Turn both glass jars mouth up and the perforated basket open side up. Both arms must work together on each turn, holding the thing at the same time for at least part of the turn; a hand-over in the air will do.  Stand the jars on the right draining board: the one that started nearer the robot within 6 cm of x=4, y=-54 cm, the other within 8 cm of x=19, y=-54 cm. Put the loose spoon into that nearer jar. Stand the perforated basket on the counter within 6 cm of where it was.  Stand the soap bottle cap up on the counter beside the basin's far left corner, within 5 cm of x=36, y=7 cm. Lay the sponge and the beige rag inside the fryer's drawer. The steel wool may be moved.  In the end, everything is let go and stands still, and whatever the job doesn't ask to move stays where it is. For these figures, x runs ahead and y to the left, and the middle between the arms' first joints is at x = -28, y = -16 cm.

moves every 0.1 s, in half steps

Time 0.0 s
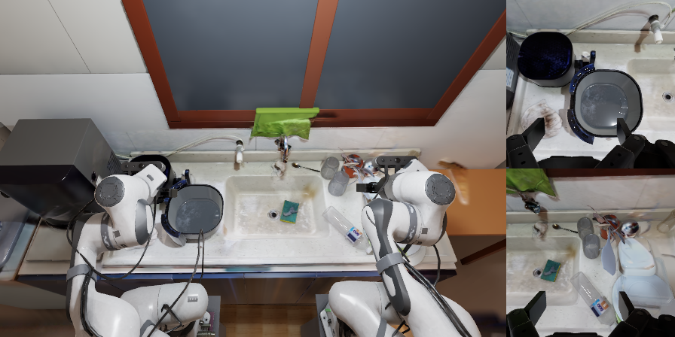C558 R605721372498587549600501501088e590679220 L422728368500589545600499503088e443677219

R493494508496500500500 L499508508498500500468
R487490515494500500500 L501514516498500500468
R474478528488498499500 L500528532496500500470
R465466542482498499500 L501540548494500500480
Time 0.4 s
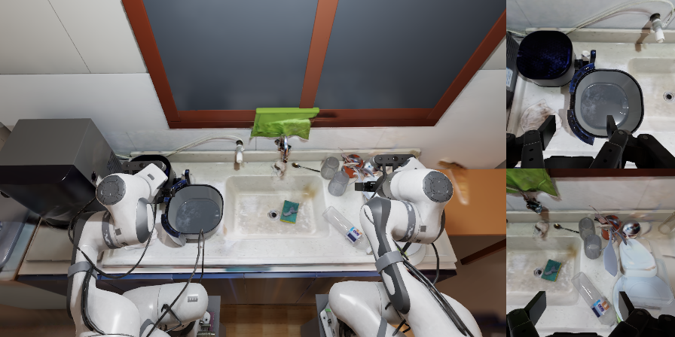C558 R603721373498587549600500502088e591678221 L421729369500590544600499503066e442676221

R459460551476498498500 L502548558492500499490
R454456559474498500500 L506552565490500499500
R452458565472500500500 L508552567490502499500
R452458565472500500500 L507548571490500499500
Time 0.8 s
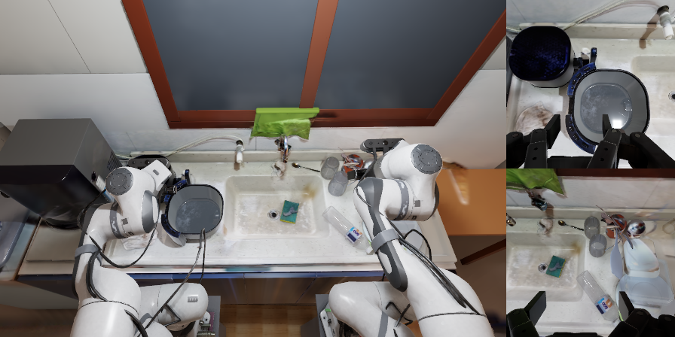C558 R597716379499591541600499504088e592669231 L421738375499591541600499503056e441667230

R452458565472500500500 L507544573492500499500
R452456565472500500500 L507542573492500499500
R452456563472498502500 L509542573492500499500
R452454563472498502500 L509542575490498499500
